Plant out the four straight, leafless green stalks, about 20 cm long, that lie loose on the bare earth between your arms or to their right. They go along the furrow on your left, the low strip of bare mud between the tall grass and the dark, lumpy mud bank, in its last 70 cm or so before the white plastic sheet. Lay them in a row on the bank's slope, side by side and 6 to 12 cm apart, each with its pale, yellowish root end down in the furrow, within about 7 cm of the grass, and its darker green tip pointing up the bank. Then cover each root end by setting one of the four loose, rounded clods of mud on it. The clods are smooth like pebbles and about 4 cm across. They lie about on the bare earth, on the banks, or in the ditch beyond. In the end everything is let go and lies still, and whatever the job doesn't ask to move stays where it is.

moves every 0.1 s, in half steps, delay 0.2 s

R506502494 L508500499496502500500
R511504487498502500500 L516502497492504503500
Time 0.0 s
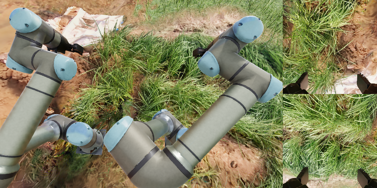C562 R583636378504588548400502504088 L412641388502589545400499507087

R535512461492504503500 L554504492478514506500
R553520440488506505500 L583506488467520509500
R585526407484508505500 L627508482450532508500
R596530392482510505500 L647512479440538507500
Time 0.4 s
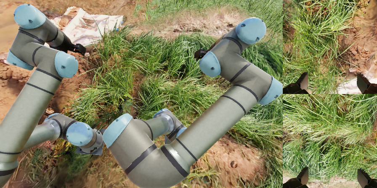C562 R588638372503589545400501506088 L420641387502594535401498514087

R609532379480510506500 L665512475434544503500
R609534379480510506500 L665512475432544501500
R611534379480512506500 L664512473433544495500
R609534379478512506500 L663512475433544491500
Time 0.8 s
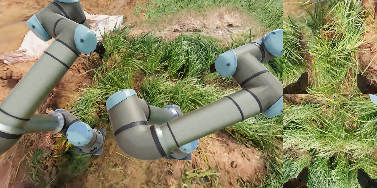C562 R606644352503594534401498512088 L447643383503600496408505538087

R609534377478512506500 L645508479441538487500
R609536377478510504500 L627506482449532488500
R611536377480512504500 L583506488467520491500
R611534377478512504500 L554504492479512494500
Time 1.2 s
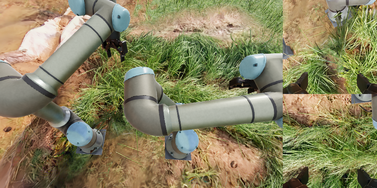C562 R626650330501598521402497520088 L473645379504591458420528553087

R611534377480512504500 L518502497492504497500
R609534379478512502500 L508500499
R596530392482510501500
R583526407484510501500
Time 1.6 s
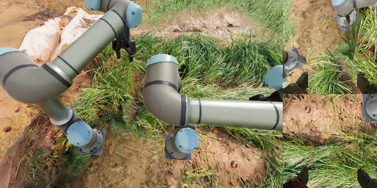C562 R646657308501600508404498528088 L480645377504586449424535554087

R553516440490506501500
R535510463494504500500
R513502487
R508500493
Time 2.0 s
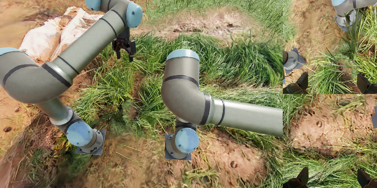C562 R657661296500600500405500532088 L480645377504586449424535554087

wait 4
R502508498 L501504492
R502518498 L503508486
R506554494500496500500 L508526453504506500500
R507584489500494500500 L514538427508512497500
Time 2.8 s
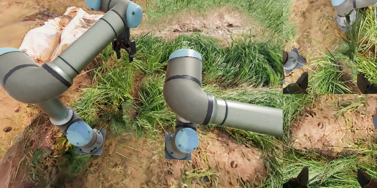C562 R658662295500600500405500532088 L480646377504586449424535554087

R513626485500490500500 L519558388516526495500
R515646483500490500500 L522568374520534494500
R517664483500488502500 L523578358524544496500
R515666483500488502500 L523578358524546496500
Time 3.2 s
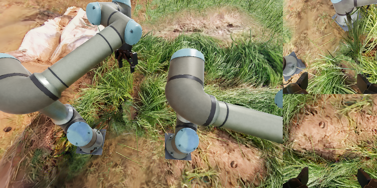C562 R660681292501600500404501527088 L483655360500590456433533566087

R515666483500488502460 L523578358524548498500
R515666483500488500460 L523578358522548498500
R517664481500488500460 L523578360520550502460
R517666483500486500460 L523580358520550502460
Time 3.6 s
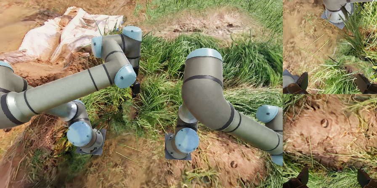C562 R663710289500600500402500520073 L488669334490595471456522587087

R515648483500488502460 L520588370519550507460
R511634487500490502465 L517598380517550507460
R505592490500494500478 L513620405515552511460
R502562494500496500492 L508636419515552511467
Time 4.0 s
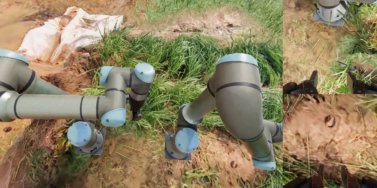C562 R667737286500600500401500513020 L492685310481597486485511598044

R500524498 L505650435515550513482
R500512500 L501652440513550515500
L502648448511546515500
L500644450509542515500
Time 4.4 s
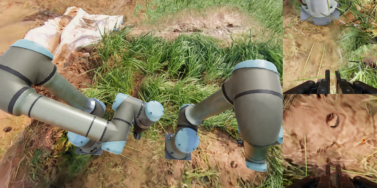C562 R667745285500600500401500511012 L493710297471596503516502599011

L501612460505528512500
L500586470503518508500
L501542484502506504500
L497524492
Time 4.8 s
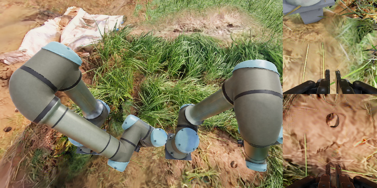C562 R667745285500600500401500511012 L493730290466593513535500594011

L500504498
hold
hold
hold
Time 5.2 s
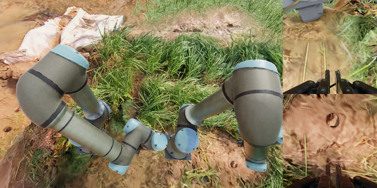C562 R667745285500600500401500511012 L493734288465593514536500593011

R504506502 L498504496
R508510501498500500500 L498510494
R526528504492502501500 L494530476500504504500
R543542507486502501500 L489548463500504506500
R565566511480502500500 L483570441503506510500
R575578512478502500500 L481582431503504510500
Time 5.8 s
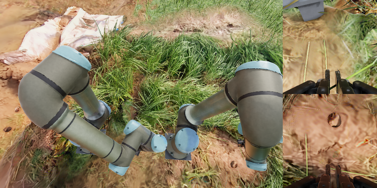C562 R671749286500600496401500512012 L493738285464592515538500593011

R579582512476504500500 L482590423503506512500
R577578510476504500500 L482590425503506512500
R559562509482504499500 L485576437503506510500
R547548508486502499500 L486564445503504508500
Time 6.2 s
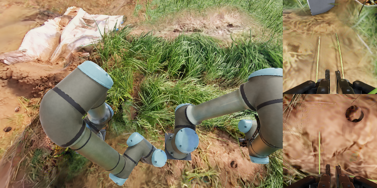C562 R682761287499599484401502513012 L490752274459590517540501591011

R524524504494502500500 L491538467
R514512503 L494522478
L500506494
L500504496
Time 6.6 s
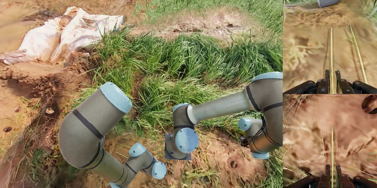C562 R690769289499597476401503515012 L488762265456587520542501591011

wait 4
R500502498 L498500500
R500504496 L496502502498500498500
R497514486502498500500 L488506507496498494500
R496520478 L483510511493496490500
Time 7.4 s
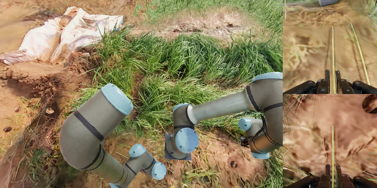C562 R690770289499597476401503515012 L488763264456588519542501591011

R494528472504498502500 L481514514495496490500
R494528474504500502500 L483518511495496490500
R494526480 L490516507498498494500
R497522486 L494514504
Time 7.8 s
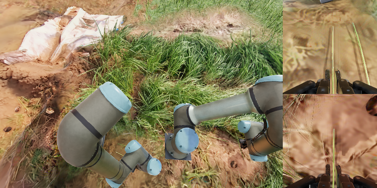C562 R690774284499598478401502514012 L485765266460591515541502591011

R498516494 L498510500
R498512494 L500508500
R500506498 L498506500
R500506498 L498506502
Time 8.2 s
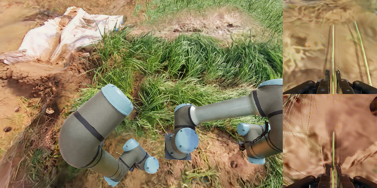C562 R689777283499598479401502514012 L484767267462591514540502592011

R500504498 L498504502
R500504498 L498504502
R500502498502500500488 L498502502500500500488
R500502498502500500488 L500502502500500500488
